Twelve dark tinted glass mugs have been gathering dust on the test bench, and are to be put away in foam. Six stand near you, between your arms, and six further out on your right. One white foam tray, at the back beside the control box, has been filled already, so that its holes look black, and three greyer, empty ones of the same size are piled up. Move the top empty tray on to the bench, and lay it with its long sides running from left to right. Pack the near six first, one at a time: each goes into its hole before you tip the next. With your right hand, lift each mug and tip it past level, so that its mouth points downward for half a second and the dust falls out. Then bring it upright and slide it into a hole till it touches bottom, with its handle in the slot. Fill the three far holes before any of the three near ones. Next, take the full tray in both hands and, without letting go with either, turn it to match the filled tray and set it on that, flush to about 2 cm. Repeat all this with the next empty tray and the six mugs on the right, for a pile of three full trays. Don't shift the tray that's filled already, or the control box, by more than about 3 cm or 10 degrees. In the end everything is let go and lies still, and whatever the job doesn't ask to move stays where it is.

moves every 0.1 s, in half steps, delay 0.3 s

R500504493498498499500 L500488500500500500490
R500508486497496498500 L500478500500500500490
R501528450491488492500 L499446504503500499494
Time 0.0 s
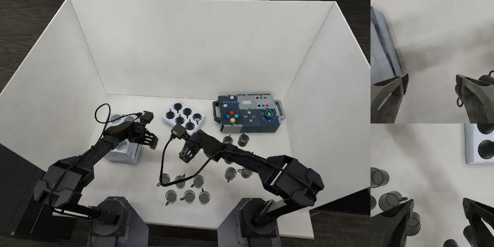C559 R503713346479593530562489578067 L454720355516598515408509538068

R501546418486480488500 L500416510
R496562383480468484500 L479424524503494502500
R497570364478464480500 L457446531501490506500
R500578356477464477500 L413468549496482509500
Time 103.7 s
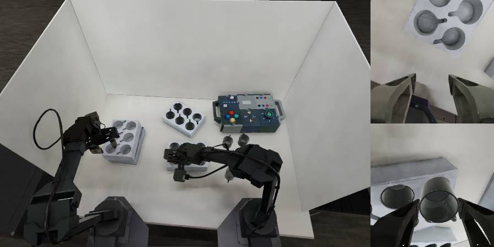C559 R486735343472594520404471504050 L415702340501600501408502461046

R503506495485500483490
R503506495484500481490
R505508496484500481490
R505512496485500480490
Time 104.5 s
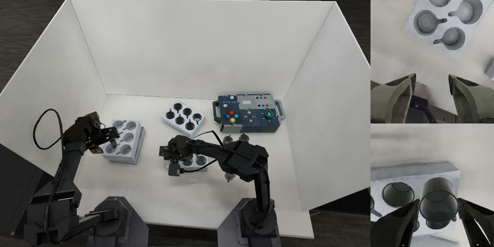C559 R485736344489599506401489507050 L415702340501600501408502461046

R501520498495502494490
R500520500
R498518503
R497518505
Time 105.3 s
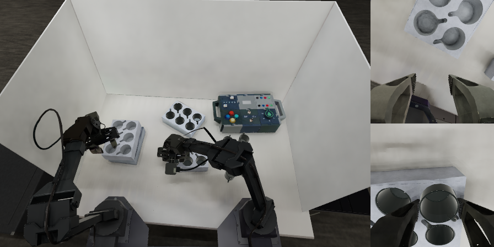C559 R484744344498600498400498507050 L415702340501600501408502461046

R499496502
R498496503
R498496503
R499496502
R499496502
R499496502
R499496502
R497496501
R499496502
R498496503
hold
R497496501
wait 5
R499498502500500500514
R500498500500500500508
hold
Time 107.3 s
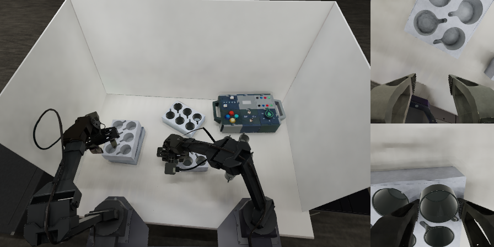C559 R483745345498600498400498508050 L415702340501600501408502461046

hold
R504504498
R504504498
R503502499
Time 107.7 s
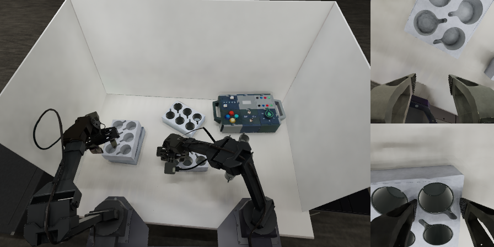C559 R483744345497600499400497508058 L415702340501600501408502461046

R502492497
R501478498
R503458499 L513508502502504501500
R499440502 L526514501503506502500
R512454508500500500486 L563538500507514507500
R525474513500498500486 L594556497510520510500
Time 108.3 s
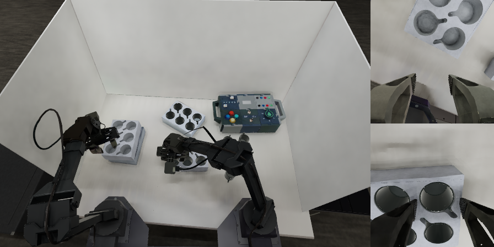C559 R483742345498600498400498508058 L415702341501600502408502461046

R568492528501498498492 L622568499518528510500
R606500540 L630574498522530508500
R634502552501498498500 L633580497521532505500
R647504555501496498500 L632582496521532505500
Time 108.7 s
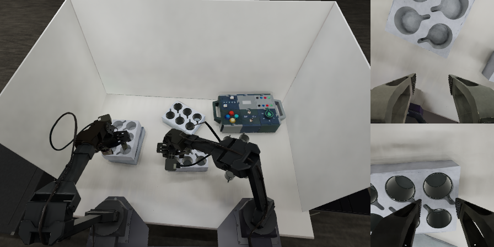C559 R486735346497600499400497507045 L427709341497600507405500468046

R644510551 L633584497522532503500
R639514545501496498500 L633586497520532502500
R606518530 L620582495519530501500
R574518520 L605576495517528500500
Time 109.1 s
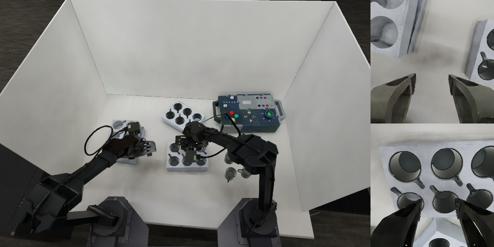C559 R512734358498600501400498505044 L454724342497597523401500486046

R535516502 L568554496512520501500
R517512497 L542534500507514500500
R507510493 L519514504504508501500
R506510492 L509502504
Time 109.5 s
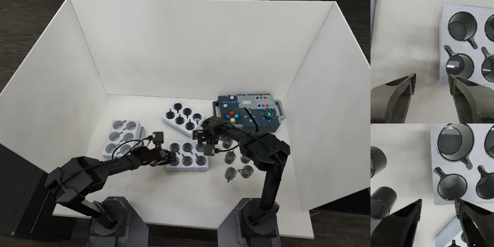C559 R526736363498600502400498505044 L471736341501595532400501499046

R506510492 L506498502
R504510491 L506498502
R503508492 L506498502
R503506495 L504498501
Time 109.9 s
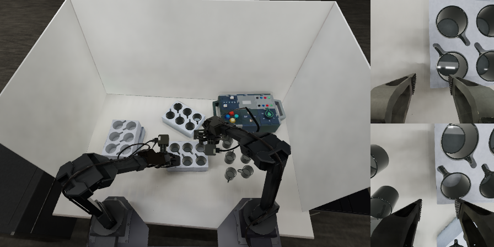C559 R527736363498600502400498505044 L474739341502594534400500504046

R502506497 L504498501
R501506498
R501504498
hold
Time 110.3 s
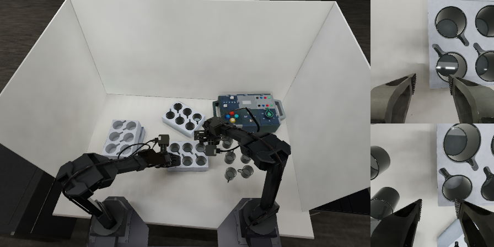C559 R527736363498600502400498504044 L475739341502594534400500504046

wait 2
R497502501 L500502500498498499500
R496506499501498498500 L498504499
R494520498 L497518501500496500500
R491532499500496500500 L495532504
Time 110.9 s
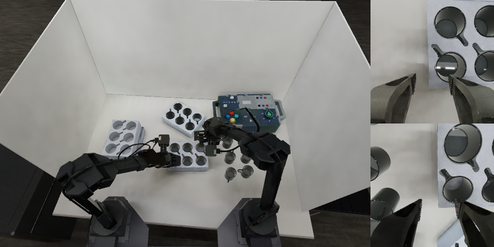C559 R527737363499600501400499504044 L475739341502594534400501504046

R492544497 L493546510
R493552495 L494554513
R494546498 L493548514
R495540497 L493540514
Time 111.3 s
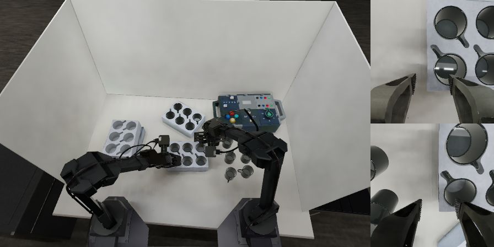C559 R527741363499600501400499503044 L475742342502594534400502502046

R496524499 L493524510
R497512498 L494514508
R497504498500500500488 L495506504500498500486
R497502498500500500488 L492504502499498502486
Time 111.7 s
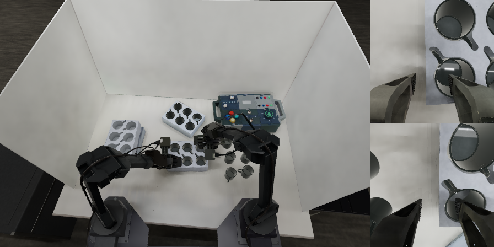C559 R527749363499600501400499502044 L476749344502594534400501503046

R497502498500500500493 L491502499499498502492
L493502500
L493502500
L493502500
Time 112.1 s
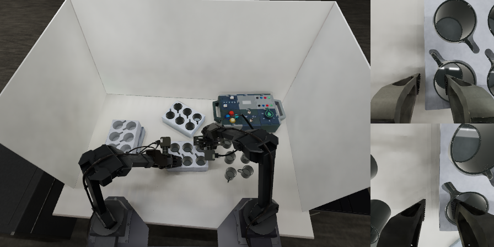C559 R527750363499600501400499502033 L476750344503594534400502503034

L493502500
R498500499500500500468 L496502499499500502467
R500500500500500500468 L496502499499500502467
R503500499501500498482 L492504497499500502481
R503500502500500500490 L492504494499500502485
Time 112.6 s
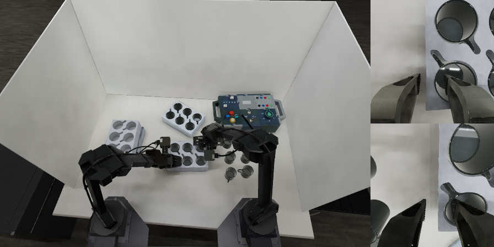C559 R526750363499600501400499502019 L476750345503594534400502502020

R505500503500502500490 L495504497499500502485
R503500502500502500490 L495504497499500502485
R503498502 L495504497
R503500502 L495504497
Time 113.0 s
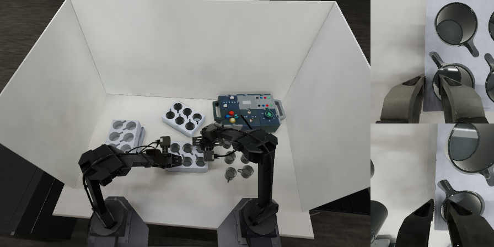C559 R525750362499600501400499501011 L476750345503594534400502502016

R503500502 L495504497
R503498502 L496502499
R503498502 L496502499
R503500502 L497502498
R503500502 L497502498
R503498502 L496502499
L497502498
L496502499
L497502498
L496502499
L497502498
L495504497
L497502498
R502494501 L497498498
R502490501 L497492498
R499466502 L500466500
R499442502 L503442499
R499414509 L503416502
R499402512 L502402504
R498406520504498501490 L500406517501500498490
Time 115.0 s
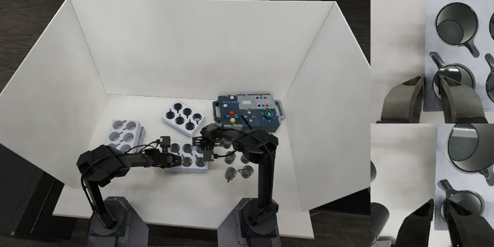C559 R525748361499600499400499503011 L475748345502594533400501503016

R501414527504502501490 L501416527501504498490
R501438544506508499490 L497440557501508498490
R502458560507514500490 L498458581502514497490
R501474576507518500490 L496474604503518495490
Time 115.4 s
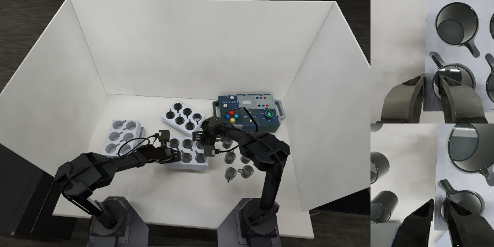C559 R525734361499600498400499504011 L475734345502594533400500504016

R501488583504520501490 L494486618502520497490
R500490588504522501490 L497488624502520497490
R499492589504524501490 L497488627502520497490
R497492588504524501490 L496486629503522495490
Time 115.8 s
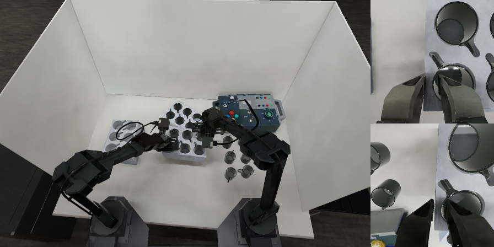C559 R525728369499600499401500513011 L473729359505594532401500515015

R496490587506524502490 L495484630505522496490
R497488588506524502490 L497484631505522496490
R497488588506526502490 L498480633505522496490
R495486589506526502490 L499478635505522496490
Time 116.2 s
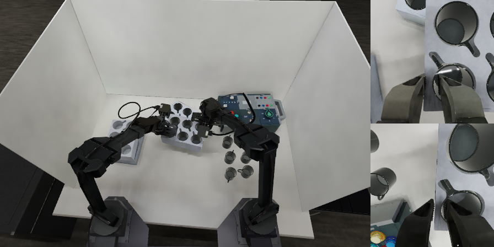C559 R525729382500600499404500528011 L472730379510595531405500530015

R492484589506526502490 L497476634505522496490
R491482584506524502490 L497474627508520496490
R490480578508522503490 L499472618508518496490
R493482563509516501490 L498472594508514496490
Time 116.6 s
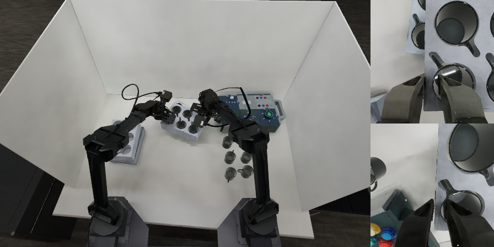C559 R524730396500600498410501544011 L471731402515595527411501546015

R495482550508512503490 L500472573509510497490
R493492534508506503490 L499480550509504497490
R495500525508504503490 L498488538509502497490
R494504520508502503490 L498490528509500497490
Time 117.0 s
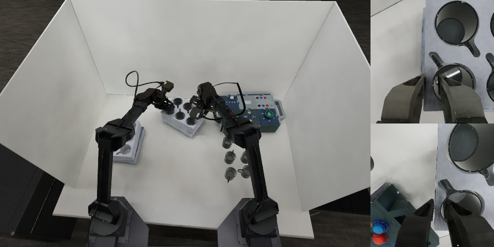C559 R523731404500600497415502553011 L472732415519595525416502554015

R495504518509502504490 L495490525509500497490
R493502517509500504490 L497490522509500497490
R494506513508500503490 L496494519508500498490
R493508507506500502490 L495500518508498498490
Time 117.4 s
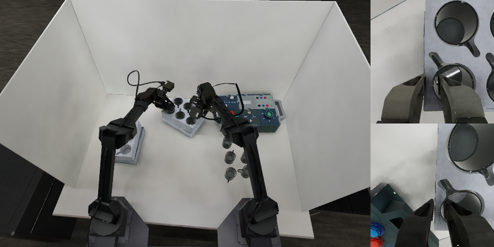C559 R523734406501600498416502554011 L472735418519595524417502556015

R492508504 L494504515508498498490
R491506503 L494502515508498498490
R491502503 L493502517507498500490
R491504503 L493502517
